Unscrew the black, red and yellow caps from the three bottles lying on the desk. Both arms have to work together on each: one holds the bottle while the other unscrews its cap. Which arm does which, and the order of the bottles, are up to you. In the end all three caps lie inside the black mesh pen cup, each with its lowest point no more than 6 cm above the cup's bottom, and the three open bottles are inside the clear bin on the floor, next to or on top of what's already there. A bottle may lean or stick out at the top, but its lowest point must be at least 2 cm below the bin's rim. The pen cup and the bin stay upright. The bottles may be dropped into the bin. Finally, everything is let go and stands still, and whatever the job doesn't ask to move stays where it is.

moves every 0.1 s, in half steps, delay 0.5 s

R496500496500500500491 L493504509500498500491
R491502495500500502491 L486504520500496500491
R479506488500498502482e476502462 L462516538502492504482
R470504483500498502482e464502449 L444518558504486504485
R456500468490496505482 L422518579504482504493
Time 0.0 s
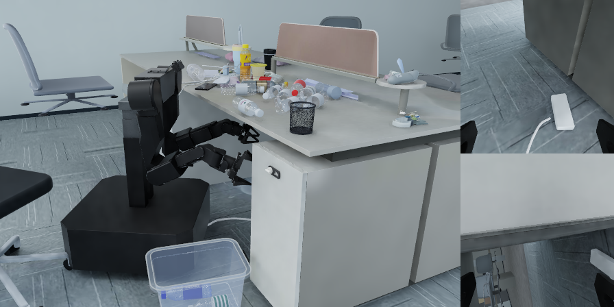C520 R527669650593536490464593502099e419682675 L537668764593536492491501400100e422681787

R458488480492494501482 L411518590506478503500
R458482482490494497482 L402520599509476505500
R462480486488494497491 L400520595509478507500
R466470484479494494500e458494446 L400516597511476507500
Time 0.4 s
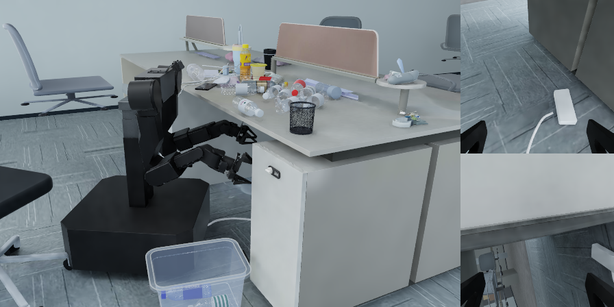C520 R525670649593537492463593504078e416682673 L533671768592539495495500400079e417680787

R469458489475494491500e457490440 L400516595511476507500
R471450495466490487500 L399516593511476507500
R477440496462488484500 L397516591509476509500
R481436490460490482500 L395516588509476511500
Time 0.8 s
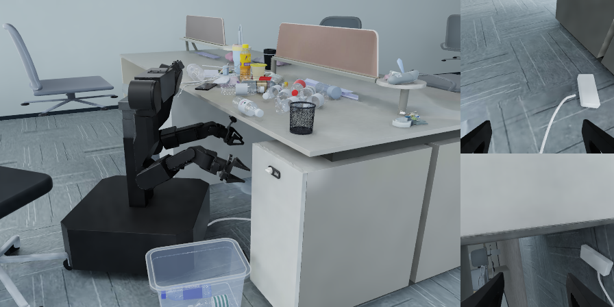C520 R516669646592538494462592497049e407682664 L512679788589544513512504401075e395674790

R484430486458490480500 L393514586509476509500
R489432489460490480500 L390514584509476509500
R491432489459490478500 L389514586511474511500
R491434491462490480500 L388516582509474511500
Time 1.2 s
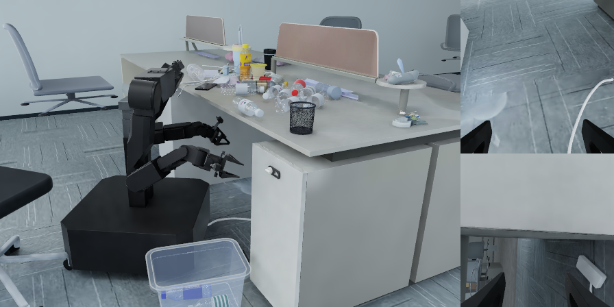C520 R511660643596528492471592475049e399680654 L492684807582549531528513405075e375665791

R491434489462490480500 L384520583509474513500
R493428489461490478500e492478449 L380518585510472515500
R492430485462492480500e497476450 L378514585509472513500
R493426489466492480500 L380506583511474513500e461446494
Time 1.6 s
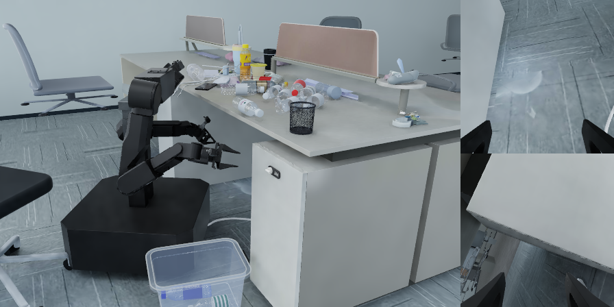C520 R509646640599510493488584447049e394676642 L471687824572550548543522412075e361654789

R493420491463490478500 L374504584514474515500e464444498
R496416496465490476500 L378492581513476513500
R498414496467490477500 L378484581513474511500
R498414504467488477500 L380468579515474508500
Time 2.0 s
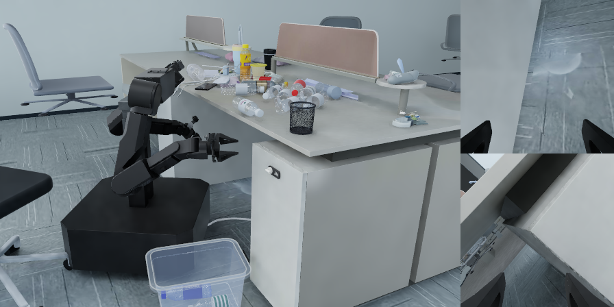C520 R508633639600494500504568427049e393671631 L449689840559551563556530423075e351643786

R499414506467488477500 L381458575515474508500
R501416510470488479500 L391434568517476508500
R503416512470488481500 L398416561517478504500e473436495
R506418517470488481500e553464452 L413396552520480502500e473434493
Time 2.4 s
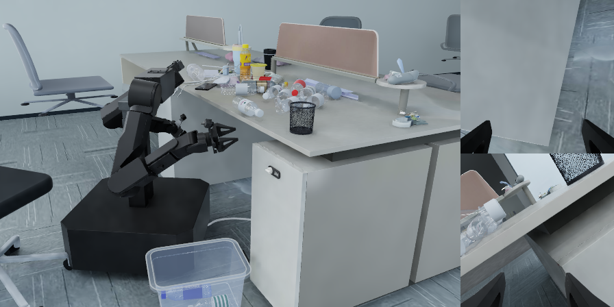C520 R507618638597480512520547414049e394665620 L426687856543549576566541437075e344633784

R508420519470488481500e557462454 L430380546523482504500
R516426520472488483500 L458370537523486493500
R523430524472486485500 L466364536527488491500
R530438533473482489500 L467360532529486491500
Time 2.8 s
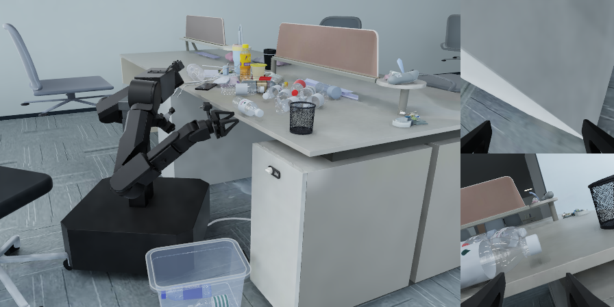C520 R506601642592470527535524409049e401659609 L404676869526542587574548454075e340624782

R534442535473484489500 L471358527529488491500
R538446538475484491500 L476358519529490489500
R540450540475482493500 L475356515531490489500e496494482
R543452542475482495500 L483356510531492487500e500504484
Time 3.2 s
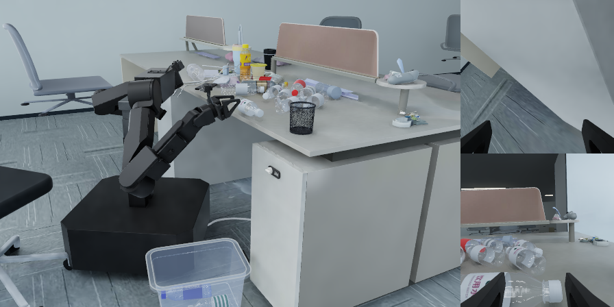C520 R508585648583465543546499411049e414650600 L391653879515527595580554472075e336614780

R546452537475486495500 L483356508532492482500
R542456538477486496500 L493358507532496482500
R542460538480486500500 L501358508534498482500
R540466536482486502500 L513352511535502484500e508518539
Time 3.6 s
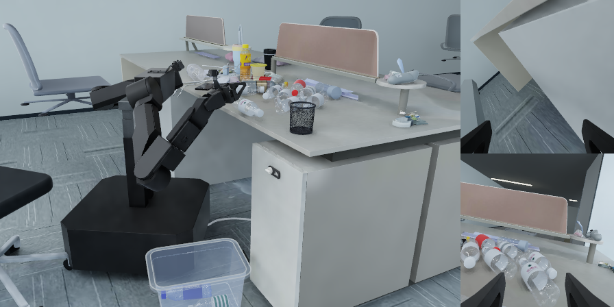C520 R513574658572469562558478421049e430639594 L383626884506508600585552491075e335610778

R538466536486486501500 L515354510535502484500e511520547
R533474531490490501500 L507368505532500480500
R529476527492492501500 L507390505527502485500
R522484522492492503500 L502410502521502490500
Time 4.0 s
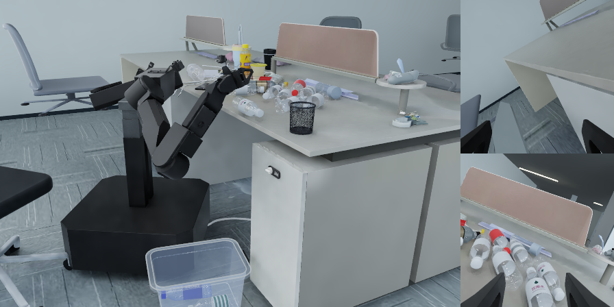C520 R519566665565478573564464432049e444628592 L377603886498490599590543507075e335610777

R518484516494494501500 L498430504515502490500e510512533
R515488510 L500448502513500495500e511518527
R513492513498498502500 L500460502511500493500
R507496511 L500484504504502496500
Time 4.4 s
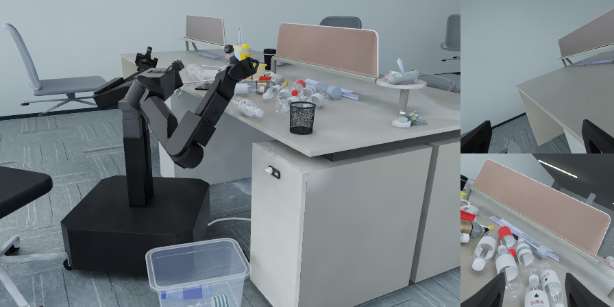C520 R524560673558488581570456444049e457619594 L378574887494467594595529516075e336611785

R505496508 L500488502
R504498504 L500496502
R504498504 L502496502
R504498504 L502496502
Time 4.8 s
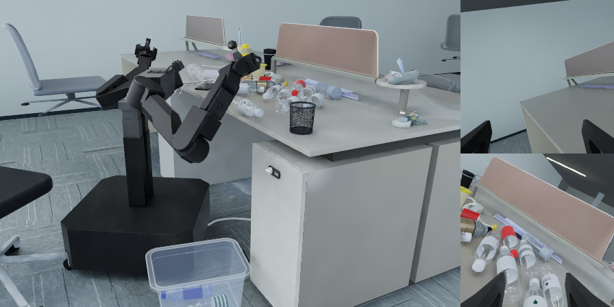C520 R526558675556490583571454447049e461616595 L378564887493460591596524517075e337612790

R505498506 L502496502
R502498504
hold
hold
hold
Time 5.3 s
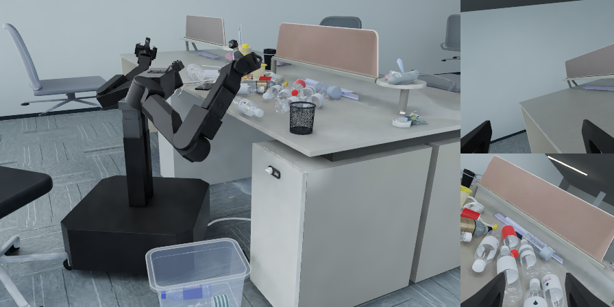C520 R527558675555491583572455447049e462615596 L378562887493459591596523518075e338612791

hold
L510496501502502502500e501498506
L542486502505508506500e505494524
L589474503507516509500e511486551
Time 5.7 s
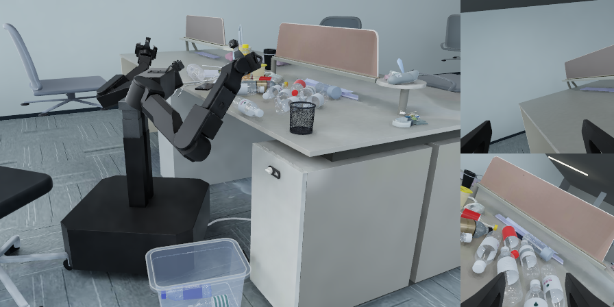C520 R527557676555491583572455447049e462615596 L378562888493459591596522517075e338612792

L640460497512526517500e520474576
L687452480516536522500e530464595
L719450459521542524500e542452610
L740454434523548526500e559448620
L752464407525554527500e575444623
L748472373529558527500e591440621
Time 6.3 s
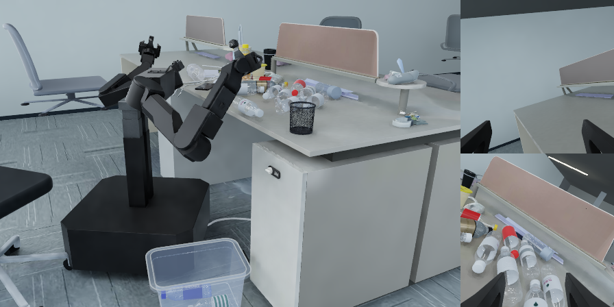C520 R527557676555491583572455447049e462615596 L391557889502454589596525511075e341610801

L737486344529560527500e607440615
L716500318529562523500e622440608
L688514297528564521500e635444596
L656526286528564519500e641448581
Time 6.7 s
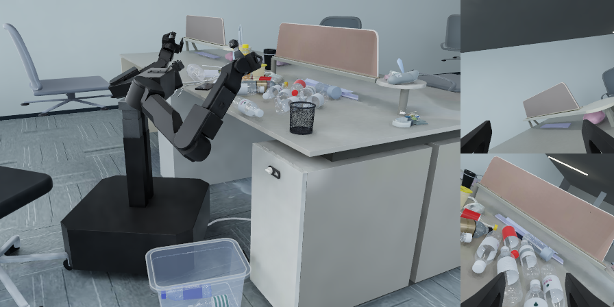C520 R527557676555491583572455447049e462615596 L435546879535443574591540489075e353602823

L620534284524564516500e646456565
L588542291522560514500e646462551
L554542305519556510500e638470534
L530544328513552511500e625476521
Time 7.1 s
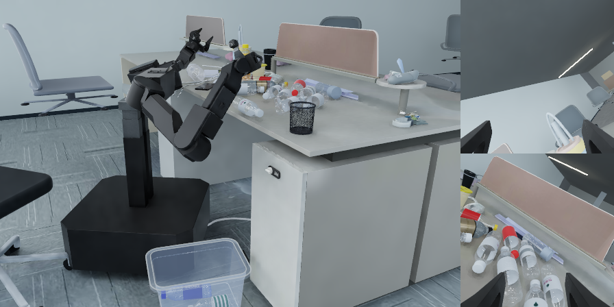C520 R527557676555491583572455447049e462615596 L478543847567438540574558466075e377591845

L508540352511546509500e608484511
L497536380509538507500e587488505
L491528412507528505500e564492501
L492524447503518508500e536496500
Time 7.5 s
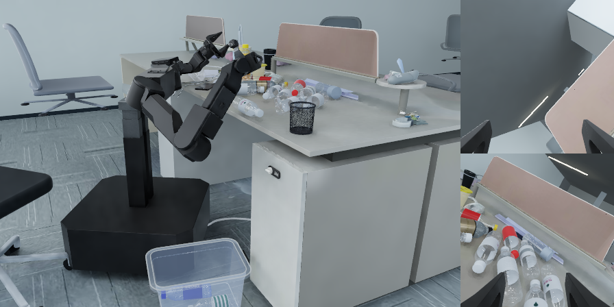C520 R527557676555491583572455447049e462615596 L498548807579439500553569451075e405584857

L491514477500508504500e512500499
L493510489
L493506493
L491504493
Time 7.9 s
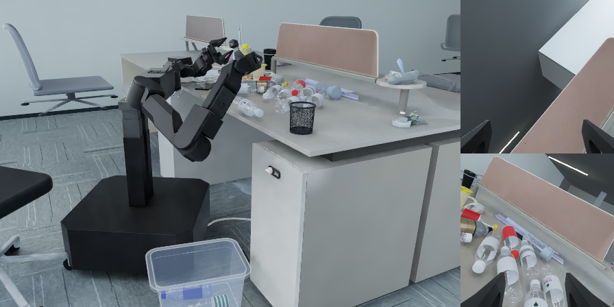C520 R527557676555491583572455447049e462615596 L500553783578442476538574444075e423581859

L493504493
L493504493
L493502495
L496502496
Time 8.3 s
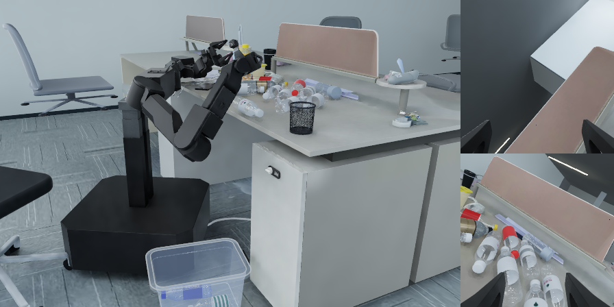C520 R527557676555491583572455447049e462615596 L500554781578443474535574443075e427581859

hold
hold
hold
hold
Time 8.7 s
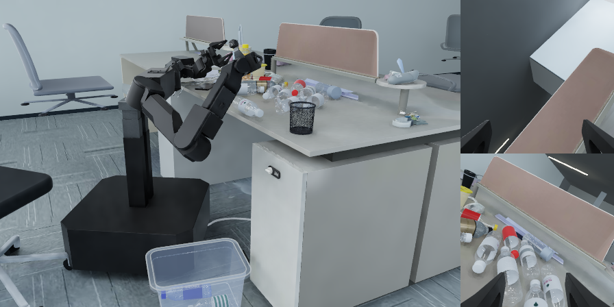C520 R527557676555491583572455447049e462615596 L499555781578443473535575443075e427581859

Le496500500
Le498502500
Le500502500
L500498500e502502500
L502500498498500500500e506504499
L502498498496502500500e510504501
L503498492e514504501
L503498494496502500500e516502498
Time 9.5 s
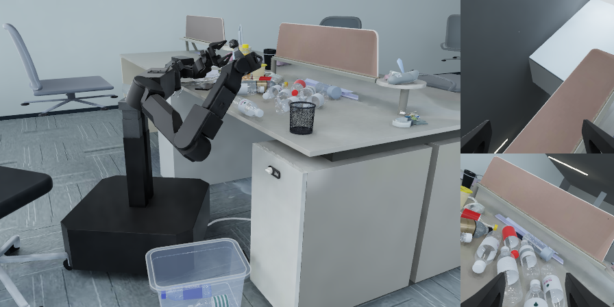C520 R527557676555491583572455447049e462615596 L499555780578443473534575443075e427581859

L503496494e516500498
L503498492e516500498
L503496494498502500500e514498499
L503496492e516496498
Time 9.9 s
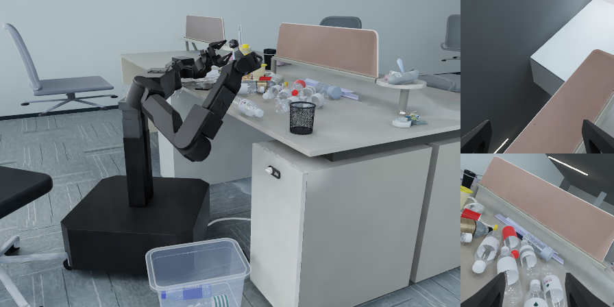C520 R527557676555491583572455447049e462615596 L499554780578443474535574442075e428582859

L503494490e516492498
L501494492e514488497
L499490492e512484497
L501492494502498500500e510480497
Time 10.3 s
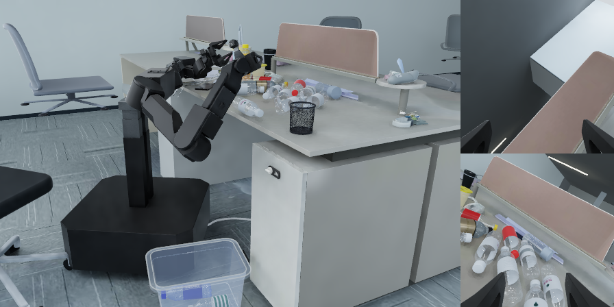C520 R527557676555491583572455447049e462615596 L499554779577442474534572440075e430581859

L499492494e508474495
L500492496502498500500e504468496
L500494500504496500500e499466494
L502496502504494500500e497462494
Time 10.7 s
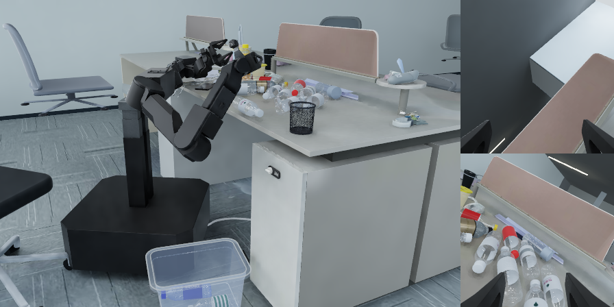C520 R527557676555491583572455447049e462615596 L500552778577442474534572439075e432580859

L501494508504492500500e489466495
L501496510504492502500e486474498
L502494516502490500500e484484498
L500494516500492500500e484484498
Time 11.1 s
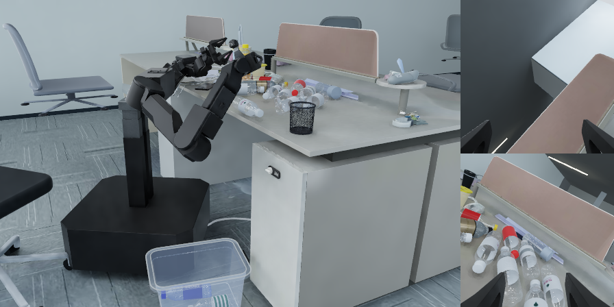C520 R527557676555491583572455447049e462615596 L499551778577442475535572440075e433579858

L500494518500490500500e482486498
L498494520500490500500e480490500
L498496518500492500500e480492500
L496492519500492498500e480492500
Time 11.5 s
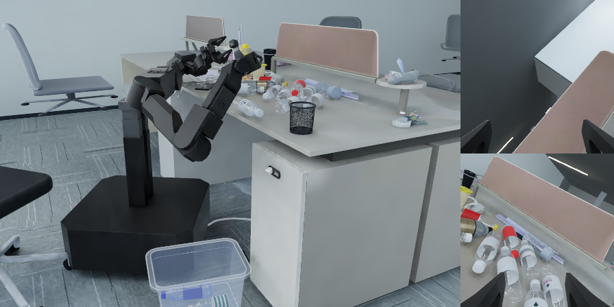C520 R527557676555491583572455447049e462615596 L499550779577441477538573443075e432574858

L498498518500492500500e484494500
L498498518500492500500e484496500
L500498516498492500500e488498499
L501498512498494500500e492498499
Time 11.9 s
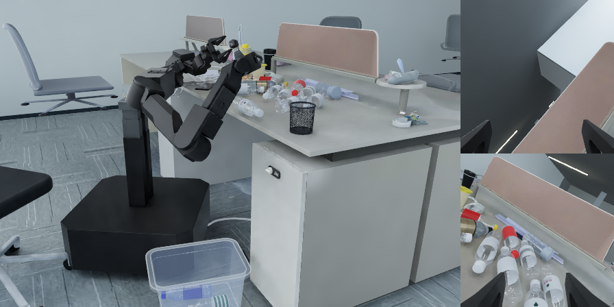C520 R527557676555491583572455447049e462615596 L498548782578440481542572445075e428572857

L499498506e494498499
L501500506e494498499
L501498506
L501500506
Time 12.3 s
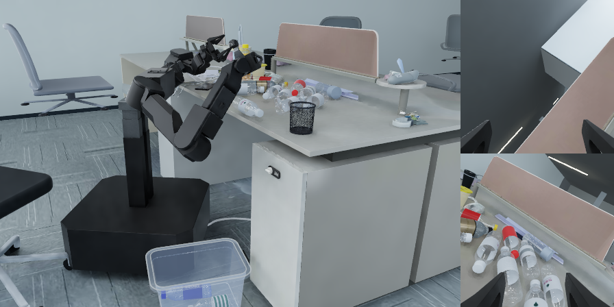C520 R527557676555491583572455447049e462615596 L498548785579441485544572446075e426571857

L501498506
hold
hold
hold
